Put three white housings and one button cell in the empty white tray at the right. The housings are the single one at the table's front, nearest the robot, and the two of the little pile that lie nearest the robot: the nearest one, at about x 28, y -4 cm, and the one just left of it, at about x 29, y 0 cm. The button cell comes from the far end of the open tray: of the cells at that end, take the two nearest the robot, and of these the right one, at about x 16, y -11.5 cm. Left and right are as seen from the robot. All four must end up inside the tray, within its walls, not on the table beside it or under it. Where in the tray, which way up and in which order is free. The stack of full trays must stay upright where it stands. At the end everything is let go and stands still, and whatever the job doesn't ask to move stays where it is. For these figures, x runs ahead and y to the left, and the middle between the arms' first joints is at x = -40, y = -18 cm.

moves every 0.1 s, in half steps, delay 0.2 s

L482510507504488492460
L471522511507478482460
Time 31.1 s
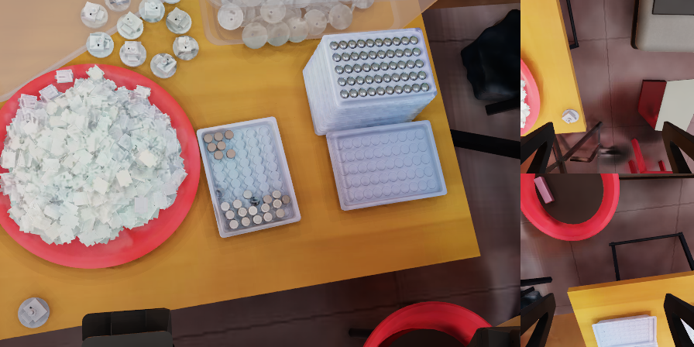C572 R590641240496600500400496497089e653585182 L499643234499600501507501400089e448556177

L453534512507470478460
L452540506503470476475
L449538511505468476491e495484474
L449536513507468476500e497486480
L453532516509468476500
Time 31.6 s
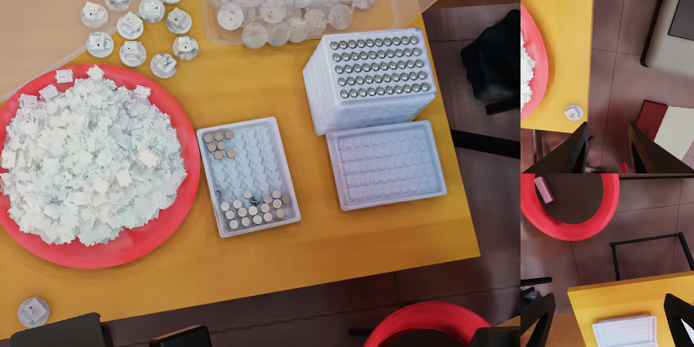C572 R590641240496600500400496497089e653585182 L488649239515598511532505405031e445555171

L453528522511468477500
L457538516509468476500
L459540514507470476500
L480526509505482484500
L490526507505484486500
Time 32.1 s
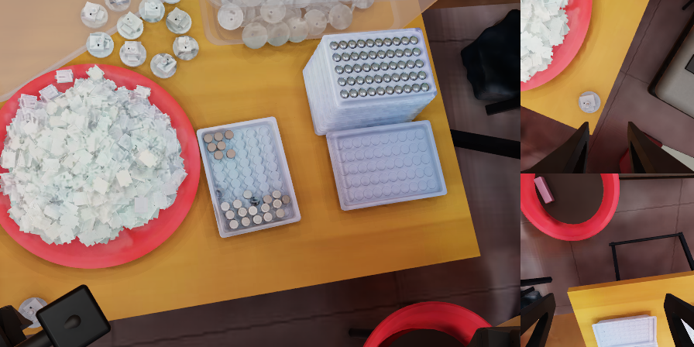C572 R590641240496600500400496497089e653585182 L475657245528592526558505419031e444555168

L497526510505484484500
L493530512505484486500
L500526506503488488500
L510520509503494490500
L514516507502498494500
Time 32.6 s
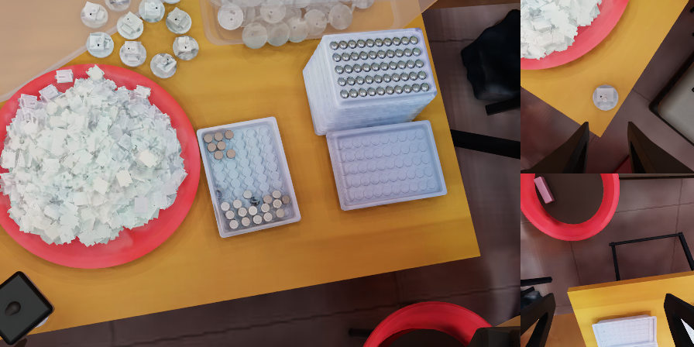C572 R590641240496600500400496497089e653585182 L470663247532589533569502428031e444558168

L516514505
L516512503502500496500
L512512505
L512512505502498496500
L514510505
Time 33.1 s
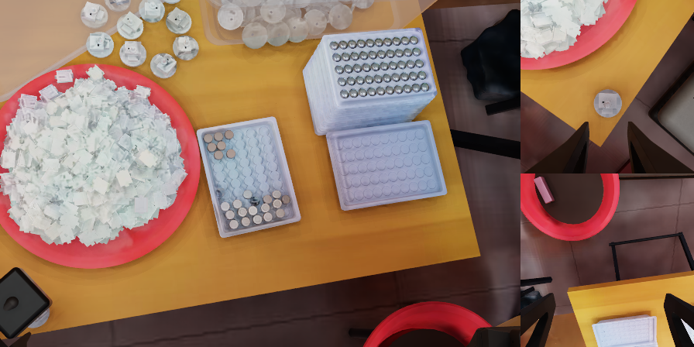C572 R590641240496600500400496497089e653585182 L470666248532588535571502429031e444561169

L514508503
L514504503
L512502503
L510500503
L510500501
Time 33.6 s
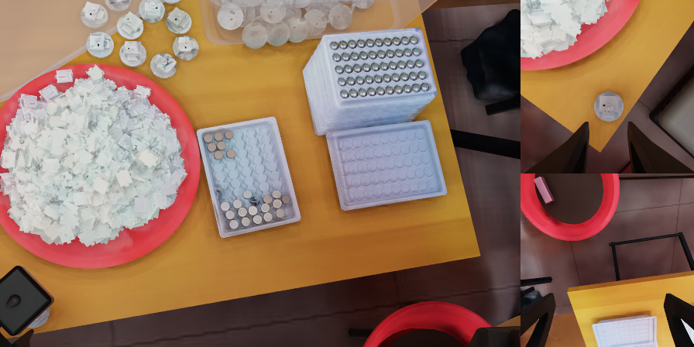C572 R590641240496600500400496497089e653585182 L471667249533588536571502430031e444563170

L512500503
L512500501
L510500501
L506500500
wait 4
L504510504
L508520508
L511528511
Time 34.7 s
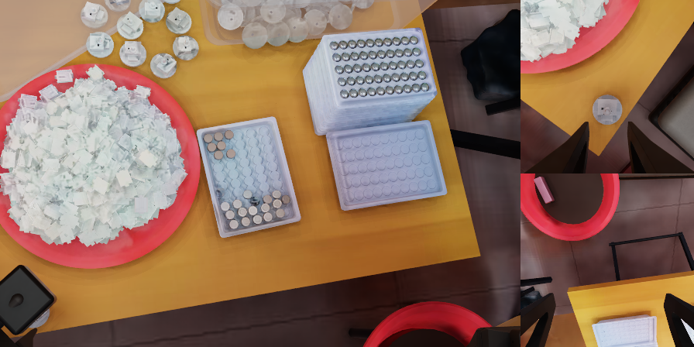C572 R590641240496600500400496497089e653585182 L472668249534587536571501430031e444565171

L510532509
L506528508
L504526504
L500518502
L498512502
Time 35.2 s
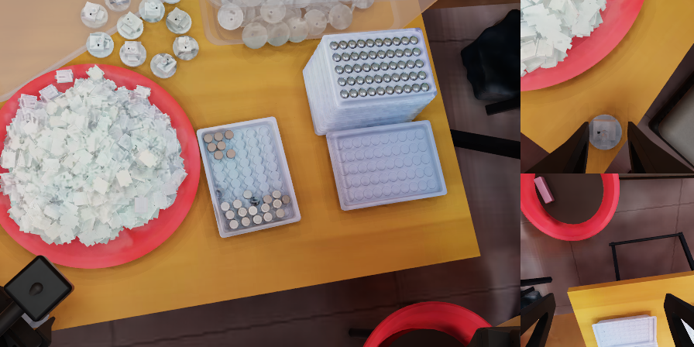C572 R590641240496600500400496497089e653585182 L475674252535586536571501430031e444570173

L494506502500500502468
L492504500500500502468
L494502498498500502482
L494504496498500502482
L494502498500500502482
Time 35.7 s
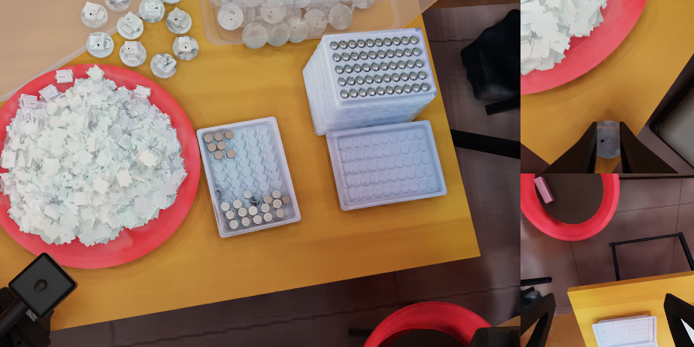C572 R590641240496600500400496497089e653585182 L476675252535586536571501430018e445571174

L494498498
L494492496
L496478496
L492466492
L492456494
L490456491
L495474490
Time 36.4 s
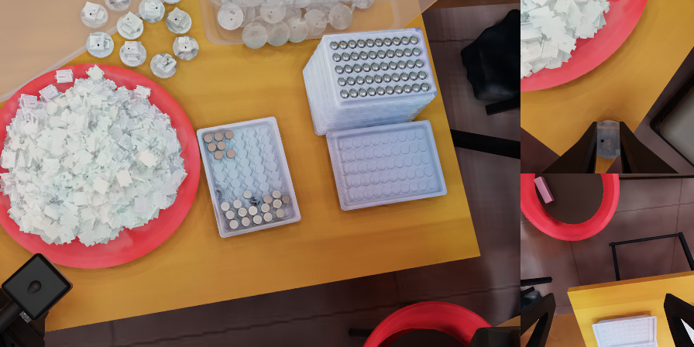C572 R590641240496600500400496497089e653585182 L474670252534586537571502430018e444568172

L498492492
L502502492
L504502492
L504502492
L504504492
L502502494
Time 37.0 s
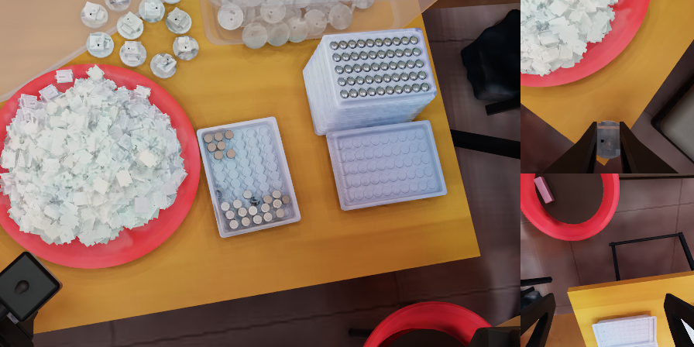C572 R590641240496600500400496497089e653585182 L473666252534586537572502430018e444564171

hold
hold
hold
hold
hold
